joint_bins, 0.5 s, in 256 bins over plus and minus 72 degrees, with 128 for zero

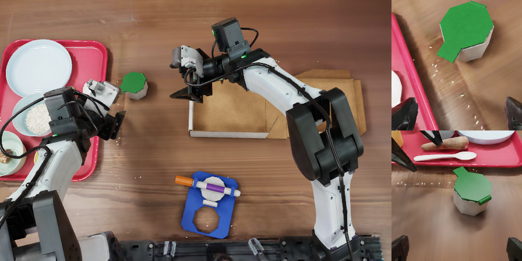R joints 26 129 91 -15 -52 -46, 419 92 107, 0 87 -49, 100 -1 -1, 79. L joints 10 88 38 -3 22 36, 359 261 80, 62 -26 -74, -48 -87 -10, 72. Camera 45 44 905, 29 0 -96, -2 -100 -1

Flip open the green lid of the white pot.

136 146 147 134 133 136 213 151 154 161 81 174 181 44
